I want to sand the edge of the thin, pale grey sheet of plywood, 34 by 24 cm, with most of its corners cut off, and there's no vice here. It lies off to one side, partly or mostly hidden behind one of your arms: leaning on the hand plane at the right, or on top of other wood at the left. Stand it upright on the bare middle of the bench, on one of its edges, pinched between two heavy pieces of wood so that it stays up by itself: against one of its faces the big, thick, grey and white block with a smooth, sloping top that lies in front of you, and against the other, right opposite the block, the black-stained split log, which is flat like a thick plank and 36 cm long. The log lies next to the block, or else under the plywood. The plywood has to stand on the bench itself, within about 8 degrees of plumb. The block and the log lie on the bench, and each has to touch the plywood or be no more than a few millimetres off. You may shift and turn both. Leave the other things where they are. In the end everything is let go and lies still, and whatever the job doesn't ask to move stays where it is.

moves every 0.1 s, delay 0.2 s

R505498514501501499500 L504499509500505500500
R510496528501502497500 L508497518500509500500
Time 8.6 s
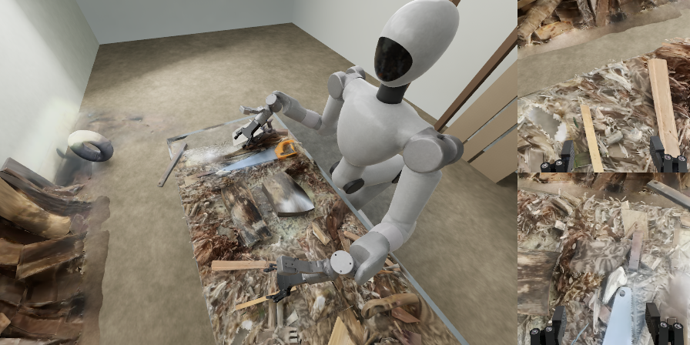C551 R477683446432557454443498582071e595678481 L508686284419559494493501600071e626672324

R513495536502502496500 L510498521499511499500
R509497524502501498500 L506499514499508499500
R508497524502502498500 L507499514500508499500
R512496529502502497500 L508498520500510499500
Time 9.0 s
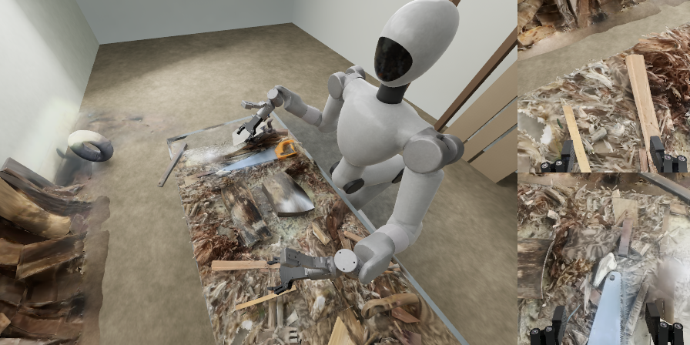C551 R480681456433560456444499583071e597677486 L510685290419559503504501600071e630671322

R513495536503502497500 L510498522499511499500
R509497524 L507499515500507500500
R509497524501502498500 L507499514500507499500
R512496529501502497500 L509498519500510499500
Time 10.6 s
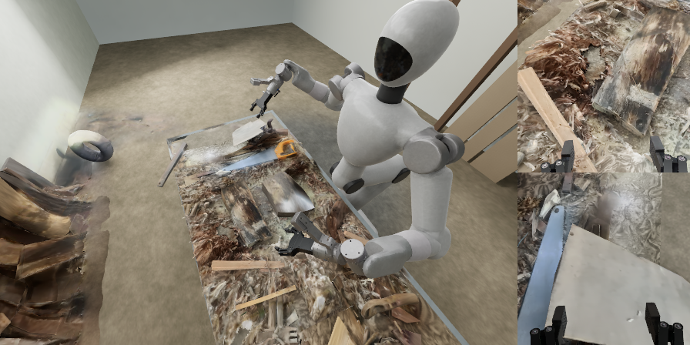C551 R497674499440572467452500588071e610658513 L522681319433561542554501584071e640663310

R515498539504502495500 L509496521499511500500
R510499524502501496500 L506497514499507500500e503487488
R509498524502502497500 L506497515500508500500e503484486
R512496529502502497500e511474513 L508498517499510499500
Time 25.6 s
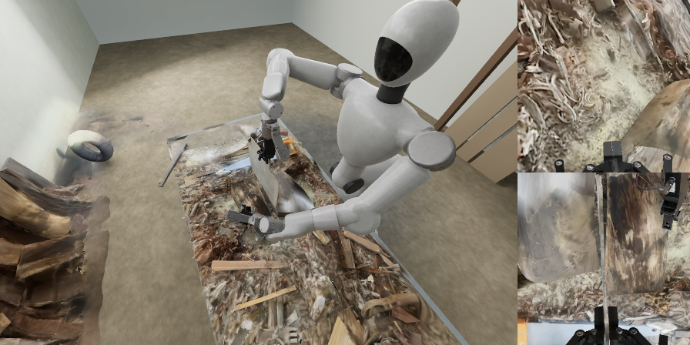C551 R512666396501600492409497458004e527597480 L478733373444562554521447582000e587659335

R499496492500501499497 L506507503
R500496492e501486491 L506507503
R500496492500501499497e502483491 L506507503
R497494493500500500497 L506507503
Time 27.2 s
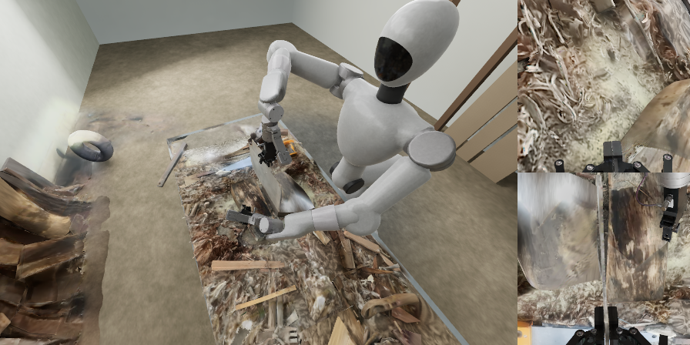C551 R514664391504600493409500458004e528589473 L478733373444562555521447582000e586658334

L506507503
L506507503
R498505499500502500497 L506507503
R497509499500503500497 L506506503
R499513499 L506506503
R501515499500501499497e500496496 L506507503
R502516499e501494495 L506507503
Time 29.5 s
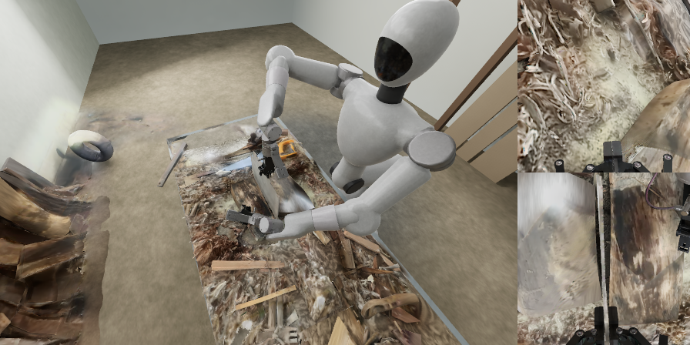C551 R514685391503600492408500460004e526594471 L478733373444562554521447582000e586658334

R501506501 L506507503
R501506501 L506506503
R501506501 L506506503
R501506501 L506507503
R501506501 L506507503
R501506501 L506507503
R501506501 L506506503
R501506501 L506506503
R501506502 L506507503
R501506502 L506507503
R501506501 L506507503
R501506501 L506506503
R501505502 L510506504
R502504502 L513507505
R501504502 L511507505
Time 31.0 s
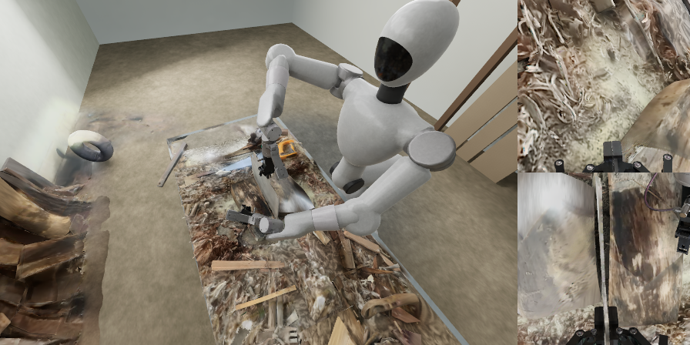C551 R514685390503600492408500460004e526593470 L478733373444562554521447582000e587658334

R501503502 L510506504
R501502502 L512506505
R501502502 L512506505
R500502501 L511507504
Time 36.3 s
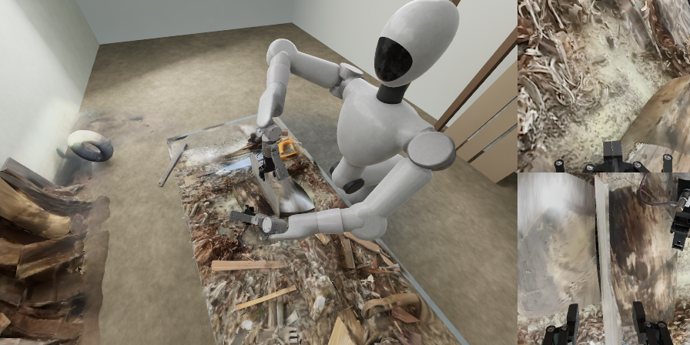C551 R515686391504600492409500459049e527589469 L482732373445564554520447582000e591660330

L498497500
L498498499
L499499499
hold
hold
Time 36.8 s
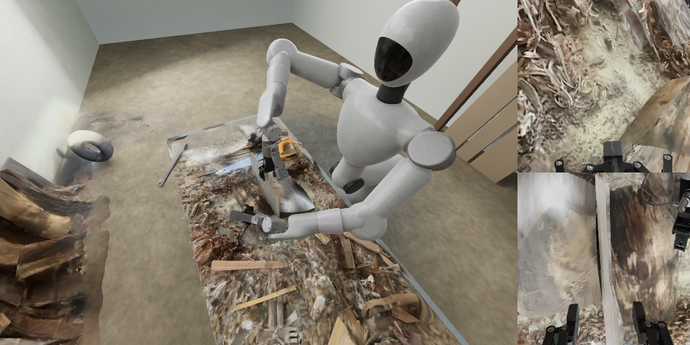C551 R515686391504600492409501460049e527589469 L481732373445563554520447582000e591660330

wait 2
R498487499 L497489492
R497473499 L495477485
R496465498 L494470479500501501500
R495465497 L496471479499502502500
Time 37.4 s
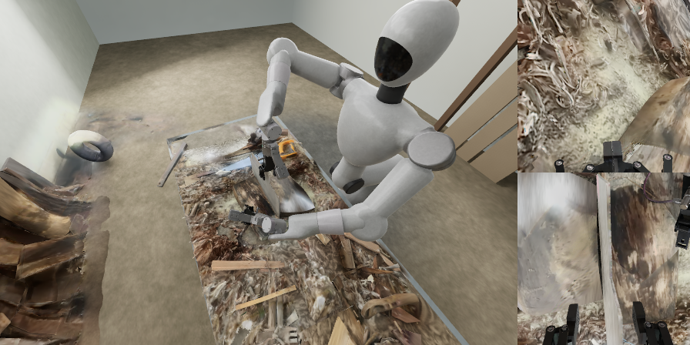C551 R515683391505600493409501459049e528587469 L481729371445564554520447582000e591659329

R492471506496501500506 L508477478498505506514
R490477513491500498506 L519481478497509509510
R492486514493501497500 L519494482497507505508
R490489518492501497509 L520494484497507506510
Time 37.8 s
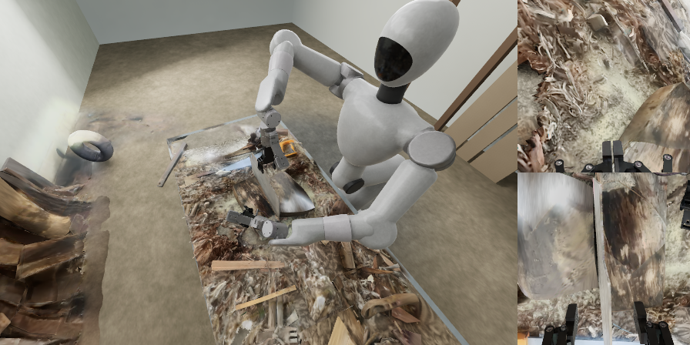C551 R513671392505599489409500459052e530581473 L482718363444561556528450582006e594656321

R490488522488500496509 L524490483497510509510
R489490522489502496506 L523495481497508506507
R489490522489502496509 L522494483497508506512
R489489524488500495508 L525491482496510509511
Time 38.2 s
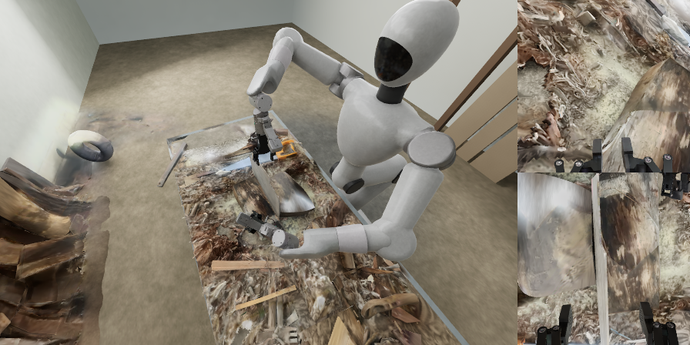C551 R509665398510596475409499459061e534583487 L490714355444557560542457580019e602654311

R489491522490501496506 L522494482496508507507
R493496512495502499500 L523494483497508507512e519497489
R499500504 L525491482497510509511e521496488
L521494481497507506507
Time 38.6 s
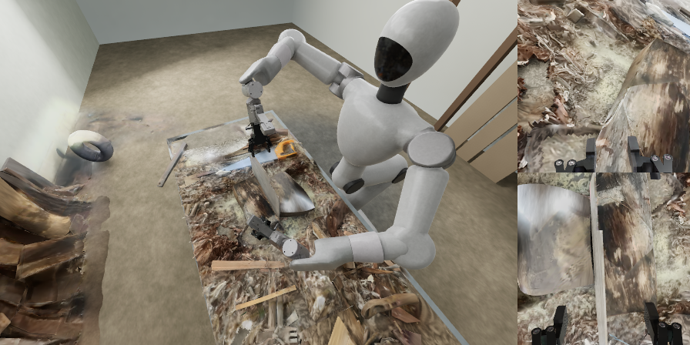C551 R505662406515591461408498460069e538587498 L498710348446554564557467575031e610651304

L521492482497507507511
L525489481497510509510
L522494481497508506507
L520494482497507506512
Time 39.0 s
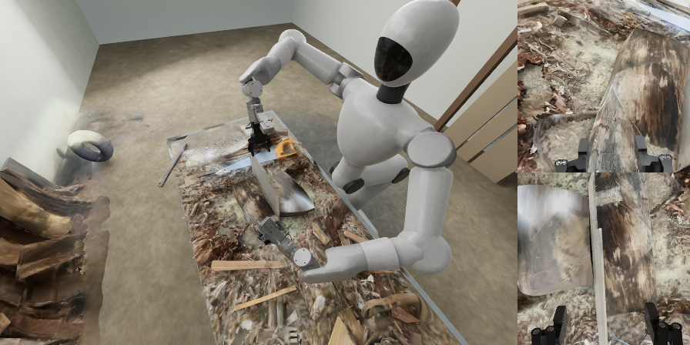C551 R505662406515591460408497460070e538587499 L507705341448550569569478568045e616648300

L521492483497508508511
L521494482497507507507
L512497490498504503500
Re500494497 L510498492498503502511
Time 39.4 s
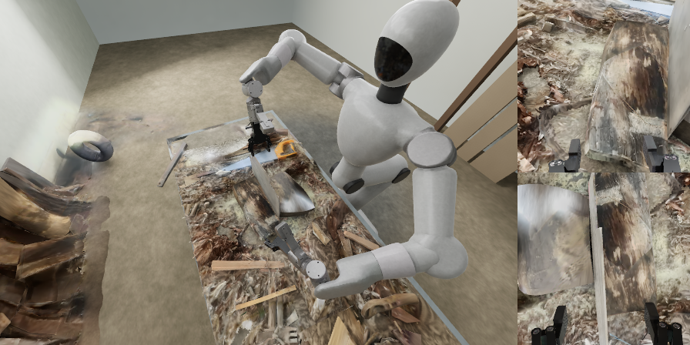C551 R505662406514591461408497460070e538587499 L516702334451547573579489561059e622645297

Re501493497 L510496492499504504511
L510496491499504504507
L509498492499503502500
L507498494499503502500
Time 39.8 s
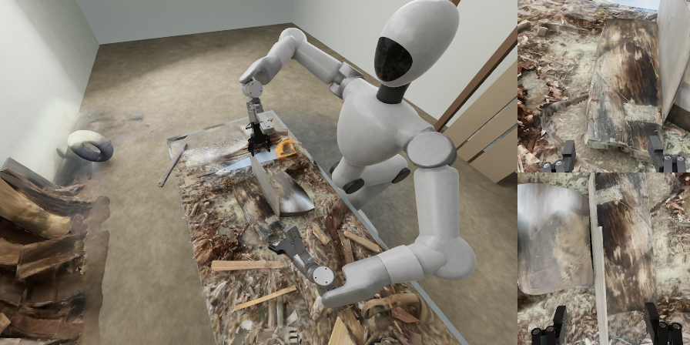C551 R505662407514591461408497460070e539586499 L520700330452546575583495556069e624643295

L506499495
L505499496499501501500
L505498496499502501500
L505498497499502502500
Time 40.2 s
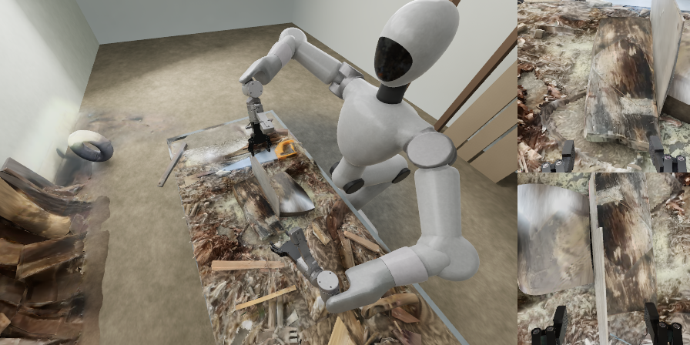C551 R505662406515591461408497460070e539586499 L522699328453546575584498554069e625642295

L504498496499502502500
Re500495497 L503500497
Re500495497
Le499496498
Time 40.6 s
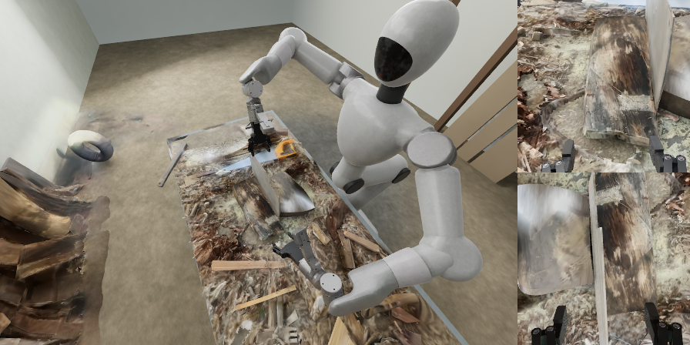C551 R505662406515591461408498460070e539586499 L524698326454546576586501551069e626642294

Le499496498
hold
hold
hold
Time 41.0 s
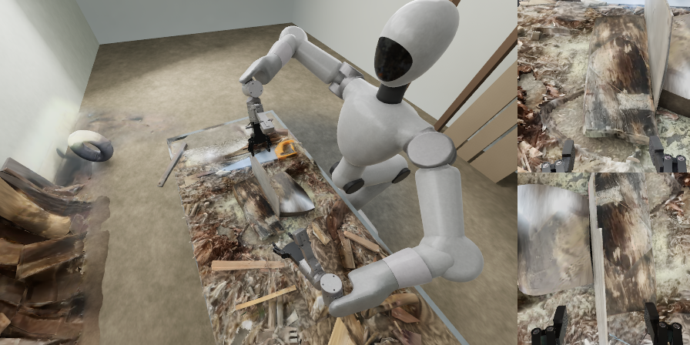C551 R505661406514591461408497460070e539585498 L524698326455546576586501551069e626641294

hold
hold
hold
hold
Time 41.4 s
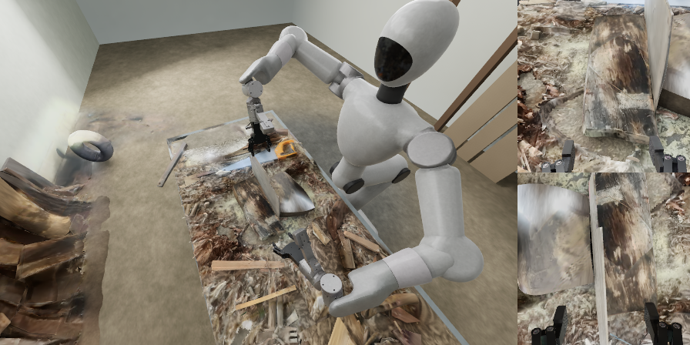C551 R505662407515591461408497460070e539585498 L524699326455546576586500551069e626641294

hold
hold
hold
hold
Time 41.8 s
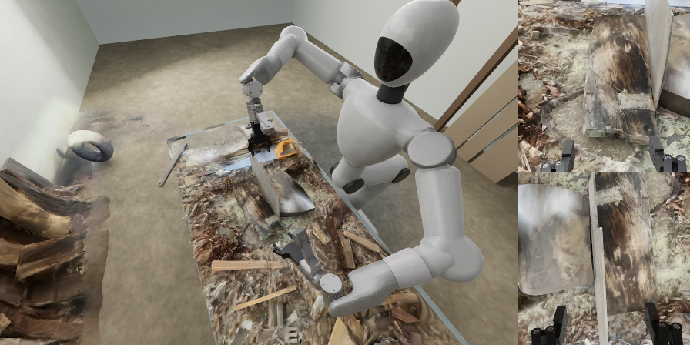C551 R505662406514591461408497460070e539584498 L524699326455546576586501551069e626641294

hold
hold
hold
hold
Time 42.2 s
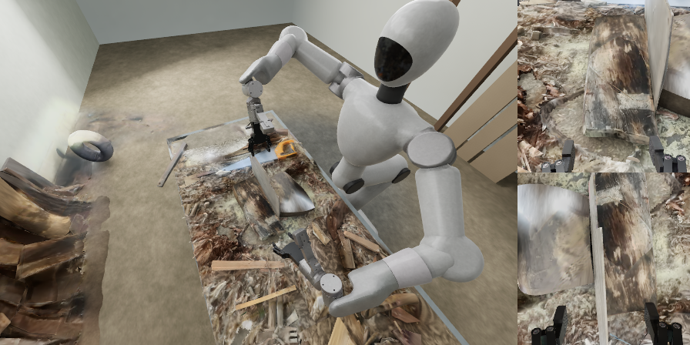C551 R505662406514591461408497460070e539584498 L524699326455546576586501551069e626641294

hold
hold
hold
hold
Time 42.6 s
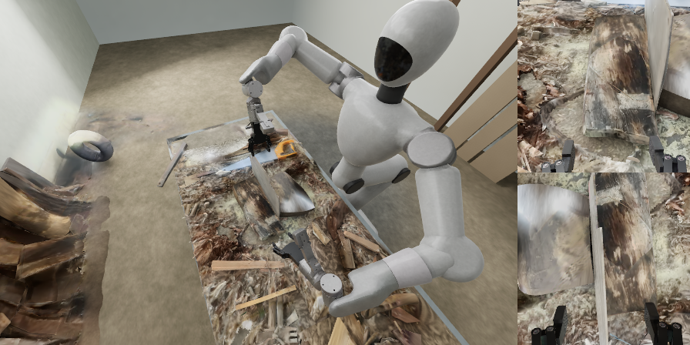C551 R505662406514591461408497460070e539584498 L524699326455546576586501551069e626641294

done
